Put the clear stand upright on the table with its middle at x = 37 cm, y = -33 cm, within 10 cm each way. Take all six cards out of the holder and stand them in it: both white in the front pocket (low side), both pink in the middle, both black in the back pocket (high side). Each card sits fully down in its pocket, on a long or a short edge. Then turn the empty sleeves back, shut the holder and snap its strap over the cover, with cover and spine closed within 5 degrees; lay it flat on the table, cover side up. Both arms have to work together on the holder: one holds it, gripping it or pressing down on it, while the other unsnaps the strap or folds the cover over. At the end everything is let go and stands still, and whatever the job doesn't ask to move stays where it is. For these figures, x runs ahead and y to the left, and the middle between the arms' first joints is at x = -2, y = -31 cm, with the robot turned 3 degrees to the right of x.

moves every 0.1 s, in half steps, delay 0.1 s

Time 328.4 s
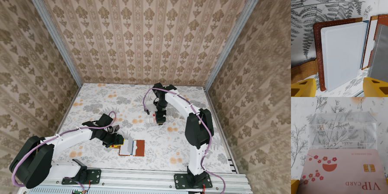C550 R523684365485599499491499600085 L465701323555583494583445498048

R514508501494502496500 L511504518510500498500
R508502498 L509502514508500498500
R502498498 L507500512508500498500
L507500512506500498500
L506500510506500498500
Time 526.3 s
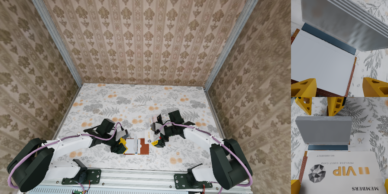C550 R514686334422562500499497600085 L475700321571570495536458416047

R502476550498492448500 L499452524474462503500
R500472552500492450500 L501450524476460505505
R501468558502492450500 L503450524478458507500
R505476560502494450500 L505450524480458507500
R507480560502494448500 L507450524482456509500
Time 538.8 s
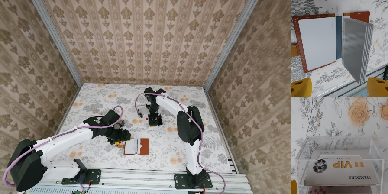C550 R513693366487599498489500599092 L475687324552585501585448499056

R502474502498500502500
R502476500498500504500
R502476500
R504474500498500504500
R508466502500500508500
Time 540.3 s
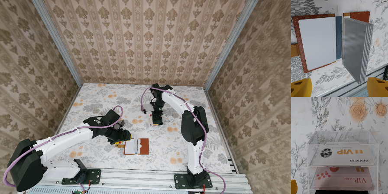C550 R516687365477597493490505599092 L475687324552585501585448499056

R506454502508498506500
R508454502508498506500
R508454502508498506500
R508454502508498506500
R508454504508498506500
R508454504508498506500
R508454504510498506500
R508454504510498506500
R508454504510498506500
R508454504510498506500
R500500500500500500500
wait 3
R502494502
R502488502
R502482498
R502474496
R499466478502508510500
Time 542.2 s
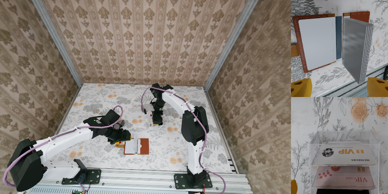C550 R517686365477597492489506599092 L475687324552585501585448499056

R500458460507514520500
R499454436508516534500 L514500499500500508500
R493452434510516544500 L526500499499500516500
R485462443510514554500 L538498502501500524500
R484476447509510558500 L542488510503496526500
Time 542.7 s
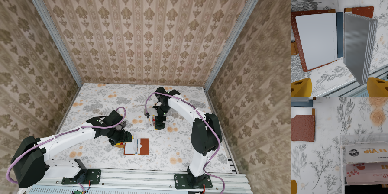C550 R518681350462592494495504600092 L479689322547588496588453496056

R481482445507506560500 L525484513505492518500
R478480447507504562500 L505488512505490514500
R478476447509504564500 L492492510502488508500
R478478447509502566500 L494490508502490506500
R480492451509502560500 L498488508502492504500
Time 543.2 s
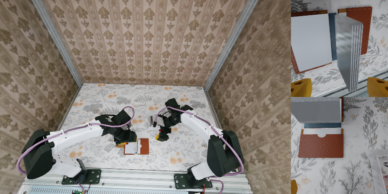C550 R519682335434575495498505600092 L482689322541591498591459496056

R478506457508500554500 L500488508504494504500
R480526467510500546500 L500488508504494504500
R483540475510502542500 L500488508504494502500
R486526491512502534500 L500488508502494502500
R484524507515502527460 L500486508502494502500
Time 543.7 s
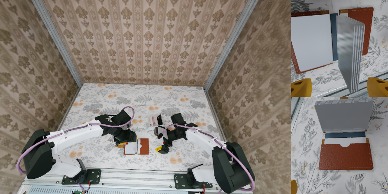C550 R518693322419558493498508600092 L482689322540591498591459497056

R485522521517502523460 L500486508502494502500
R489534519513502519460 L500486508502494502500
R491538514507502516477 L502486508502494502500
R493522514509500514486 L502486508502494502500
R491514516509500512500 L502488508
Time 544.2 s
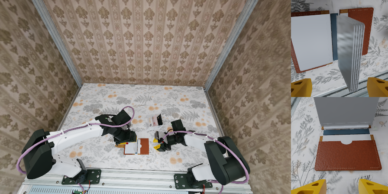C550 R516700323415552496498504600030 L482688323541591498591459497056

R491510512508500510500 L500492506
R490516508504502508500 L500492506
R490516504502500506500 L500492506
R490516504 L500492506
R490516502 L500494506
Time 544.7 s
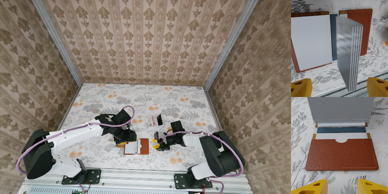C550 R516703325414551498499501600030 L482688323540592499592460498056

R488516499 L500496504
R490512496 L500496504
R492506496 L500496504
R494502498 L500496504
R494502496 L502496504
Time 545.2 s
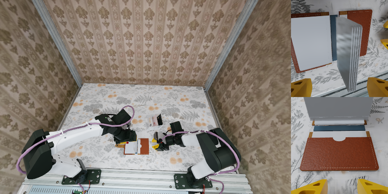C550 R515704326413550499499500600030 L482688323540592499592460498056

R494504494 L502496504
R494504494
R496504494
R496504494
R496504494
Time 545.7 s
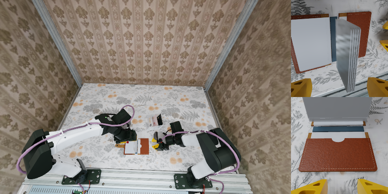C550 R515704326413550499499500600030 L482687324540592500592460499056

R496504492
R496504494
R496504492
R496504494
R496504492
R496504492
R496504494
R496504494
R496504494
R496504492
R496504494
R496504494
R496504494
R496502494
R496502494
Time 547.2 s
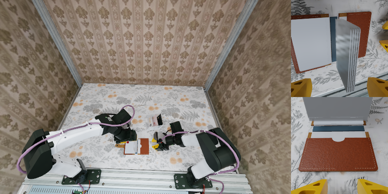C550 R515705326413550499499500600030 L482687324540592500592460499056

R496502494
R496502494
R496502494
R496502494
R498502494
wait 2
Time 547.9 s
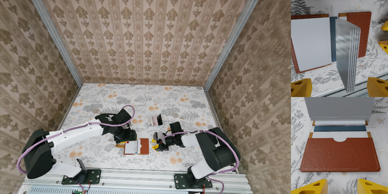C550 R514705325413549498498501600030 L482687324540592500592460499056

hold
hold
hold
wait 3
L514508501501502514500
L530516503501502530500
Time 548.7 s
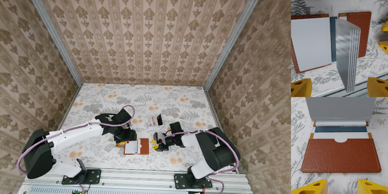C550 R514705325413549498498501600030 L482687324538592500592462499056

L526516503501502528500
L512524503501498526500
L496526502501494524500
L500526504501496524500
L500528500501498518500
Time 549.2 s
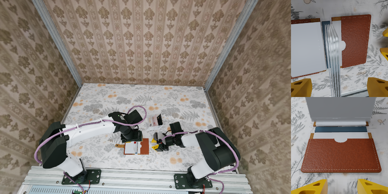C550 R514705325413549498498501600030 L489690324526596500596474496056

L494524500501496512500
L490522500500496506500
L490524500
L492530500
L490536498498498506500
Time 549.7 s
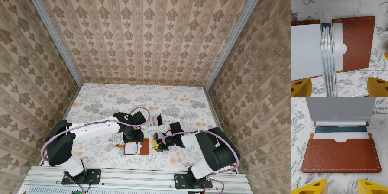C550 R514705325413549498498501600030 L490693325522598500597478496056

L490534498
L490526498
L492520498
L492520498
L490520498
L490520498
L490520496
L490520496
L490520496
L490520496
L490520496
L490520496
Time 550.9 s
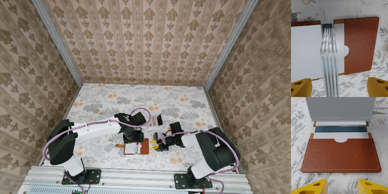C550 R514705325413549498498501600030 L490695325521598500598479497056

L492516498
L496508500
hold
hold
hold
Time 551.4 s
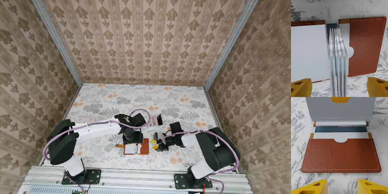C550 R514705325413549498498501600030 L489696324520598500598480497056

hold
L498502500500500500495
L500502500500500500495
L500500500500500500494
L500500500500500500494
L500500500500500500494
L500500500500500500494
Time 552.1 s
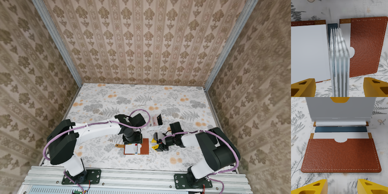C550 R514705325413549498498501600030 L489697324520598500598480497047

L500500500500500500494
L500500500500500500494
L500500500500500500494
L500500500500500500494
L500500500500500500494
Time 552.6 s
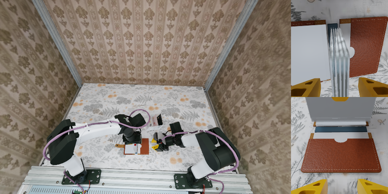C550 R514705325413549498498501600030 L489697324520598500598480497037

L500500500500500500494
L500500500500500500494
L500500500500500500494
L500500500500500500494
L500500500500500500494
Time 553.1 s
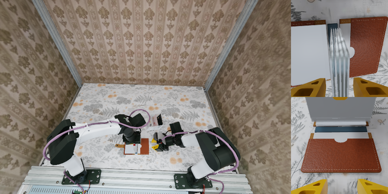C550 R514705325413549498498501600030 L489697324520598500598480497027

L500500500500500500494
L500500500500500500494
L500500500500500500494
L500500500500500500494
L500500500500500500494
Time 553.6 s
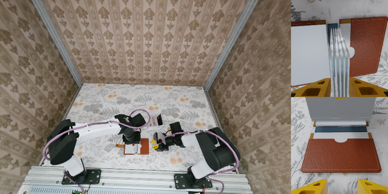C550 R514705325413549498498501600030 L489697324520598500598480497016

L500500500500500500495
L500500500500500500495
L500500500500500500495
L500498500500500500495
L502498500500500500495
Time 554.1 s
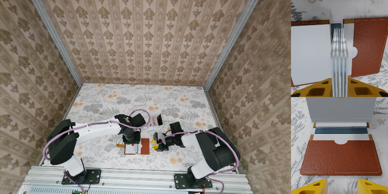C550 R514705325413549498498501600030 L488697324519598500598481497010

L502498500500500500495
L502498500500500500507
hold
hold
hold
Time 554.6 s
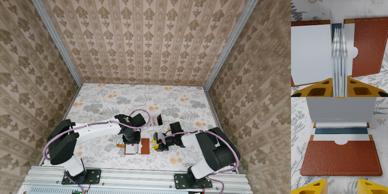C550 R514705325413549498498501600030 L488697324519598500598481497010

R498512500 L502490500
R496522500500502500500 L502484500
R496520500 L502484500
R496508504 L504476502
R497498512506502502500 L504468502
R498498510 L504470502
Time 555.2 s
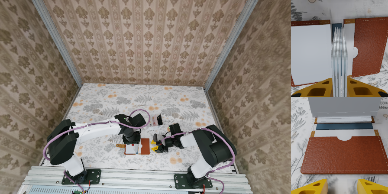C550 R514708324413548497498502600030 L488696324519598500598481497010

R500500506 L504474502
R500500506 L502480502
R500500506 L500480502
R500500506 L502474502
R500500506 L502468502
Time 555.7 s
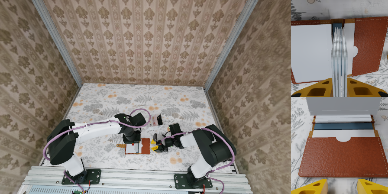C550 R514708324412548498498501600030 L489695324519598500598481497010

R500500506 L502466500
R502500504 L500466500
R502500504 L500464500
L500464500
L500468500
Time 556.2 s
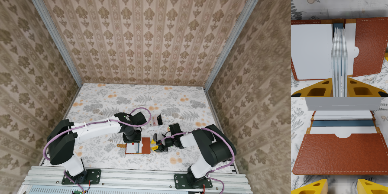C550 R514708324412548498498501600030 L489693325519598500598481497010

R502500504 L498472500
L498474500
L498474500
L500474500
L500474500
L500476500
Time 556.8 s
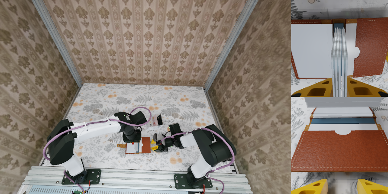C550 R514708324412548498498501600030 L489692324518598500598482497010

L500480500
L500480500
L500480500
L500482500
L500482502
L500482502
L500482500
L500482502
L500482502
L500482502
L500482502
L500482502
L500482502
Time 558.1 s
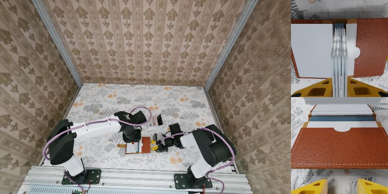C550 R514708325413548498498501600030 L489691324518598500598482497010

L502486502
L502492502
hold
hold
hold
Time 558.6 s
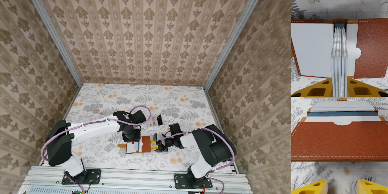C550 R514708325413548498498501600030 L489690324519598500598481497010

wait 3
R484500501
R470500499
R458498502
R456498502
R470502505
R474496509498506500500
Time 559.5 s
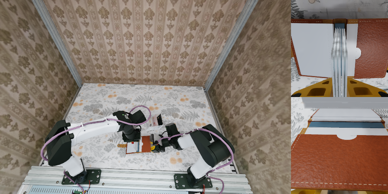C550 R508707324413548497496500600030 L489689324519598500598481497010

R474488509498506500500
R470480507
R468470509
R475470515
R483472515506504504500
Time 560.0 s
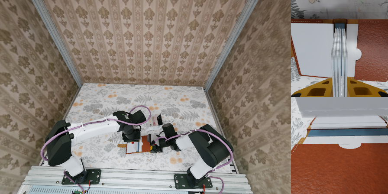C550 R505706323413550497498503600030 L489689324519598500598481497010

R489482513
R490484510
R490484508
R490484508
R490484508
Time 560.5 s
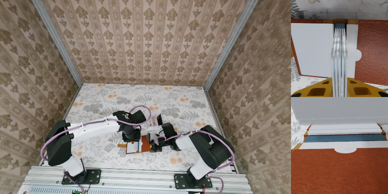C550 R504705324413550498499502600030 L489689324519598500598481497010

R490484508
R490484508
R490484508
R490484508
R492488508
R494492508
R496494506
R496494506
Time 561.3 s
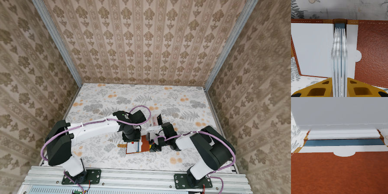C550 R503704324413549499499502600030 L489689324519598500598481497010

R496494506
R496494506
R496494506
R496494506
R498496504
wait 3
L494514500500500490500
L486530501499500482500
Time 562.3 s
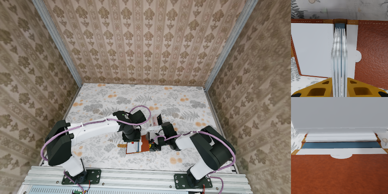C550 R503704325413549499500500600030 L489689324519598500598481497010

L480540499499502470500
L482540501498502464500
L492534502500504454500
L502526504502506450500
L510514504502508458500
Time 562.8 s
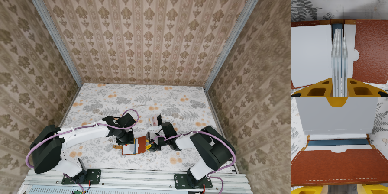C550 R503704325413549500500500600030 L481697323538593500593462501010

L514508503502508460500
L516508503502508460500
L512510503502508460500
L510510502502508460500
L510512502502508460500
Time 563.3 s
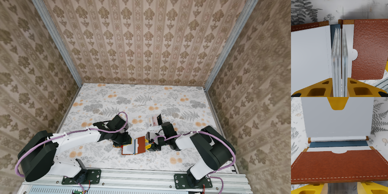C550 R503703325413549500500500600030 L480699324556583500583444501010

L508512502502508460500
L508508502503508468500
L510502500503508478500
L512500499505508486500
L512500499504508490500
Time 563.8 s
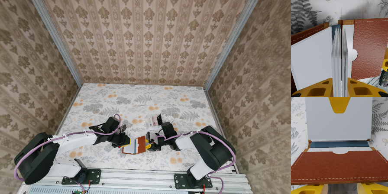C550 R503703325413549500500500600030 L480701324567575500575433502010

L510502498504506492500
L508502496502506492500
L508504496502506494500
L506504496502506494500
L506504496502506494500
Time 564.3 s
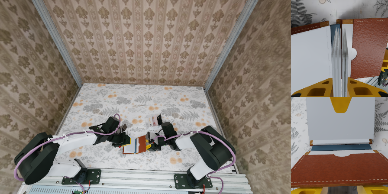C550 R503703325413549500500500600030 L480700325568574501574432500010

L506504496502506494500
L506504494502506494500
L506504496502506494500
L506504496500506494500
L506504494500504494500
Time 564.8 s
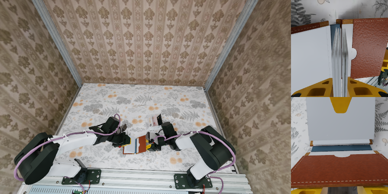C550 R503703325413549500500500600030 L481700325568573501573432499010

L504506494500504496500
L504506494
L504504494
L504504494
L504504496498504496519
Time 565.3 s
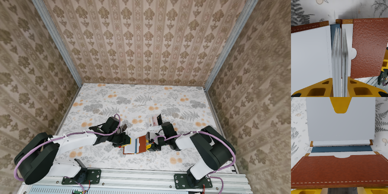C550 R503703325413549500500500600030 L481700325569573501573431499010

L504504496498504496519
L504506496498504496511
L502506496
L502506496
L502506496
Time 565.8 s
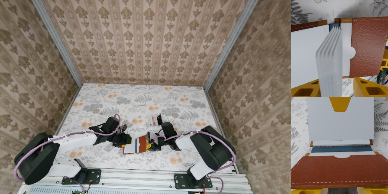C550 R503703325413549500500500600030 L481700324569572500572431499028

L502506496
L502506496
L502508496
L500508498
L498508498
L498508498
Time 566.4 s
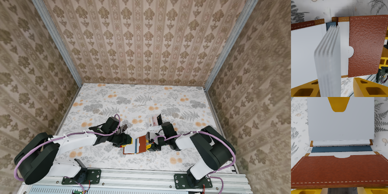C550 R503703325413549500500500600030 L481700324570571500571430498028

L498508498
L498508498
L498508498
L498508498
L498508498
L498508498
L498508500
L500504500
hold
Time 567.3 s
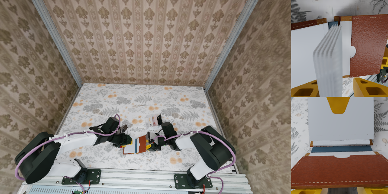C550 R503703325413549500500500600030 L481701324570571499571430498028

hold
hold
L480492501
L458486502
L436478503
L426472493
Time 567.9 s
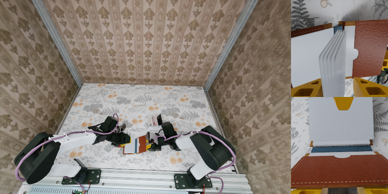C550 R503703325413549500500500600030 L478700326570571501571430499028

L421478484498506502500
L417486476496508502500
L417498472494508502500
L419506470494508502500
R484494501 L438524467494510500500
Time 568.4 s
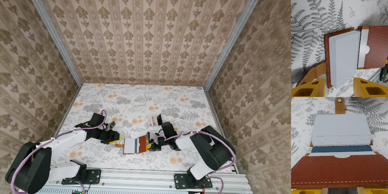C550 R503703325413549500500500600030 L462698329570571505571430501028

R468486501 L454540464494512500500
R452478504 L478534465492512500500
R443472515 L491518470492510500500
R439472523 L499500480496506498500
R439476523502506500500 L501498482494504498500
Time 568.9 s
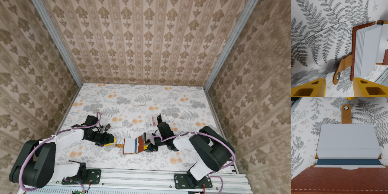C550 R496700323413548496496501600030 L455703327570572503572430497028

R437484519500506502500 L499498482494502498500
R439494519500506502500 L499498484492502498500
R455504516498508500500 L499498484492502498500
R461510518500508504500 L499498484492500498500
R463512518500506506500 L499498484492500498500
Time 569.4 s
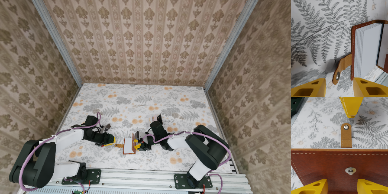C550 R487698323412547496496501600030 L455703327570571503572430496028

R461512518502506506500 L499498484492500498500
R467512518502504506500 L499498484492500498500
R473510519504506506500 L499498482492500500500
R477514519504506504500 L499498482492500500500
R483518515504504502500 L499498482490500500500
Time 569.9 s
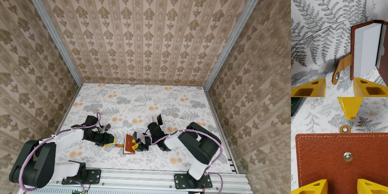C550 R483701324411545496496502600030 L455703327570571503571430496028

R487520515 L499498484492500500500
R489522513 L499498484492500500500
R491518512 L499498484492500500500
R490514510 L499498484492500500500
R492510510 L499498484492500500500
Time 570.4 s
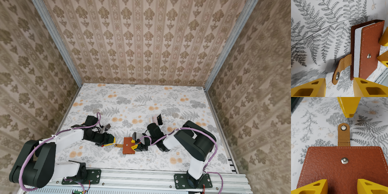C550 R482703324410544496496501600030 L455703327570571503571430496028

R492512510 L499498484492500500500
R492512510 L499498486492500498500
R492512508 L500496490
R492512510 L502496496
R494512508
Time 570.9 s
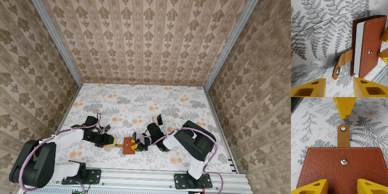C550 R482703325410544496496501600030 L454703325570571500571430499028

R492512510
R492512510
R492512508
R492512508
R492512510
R494512508 L504510498
R494512508 L508524496
R494512508 L518524495
R494512508 L528518503
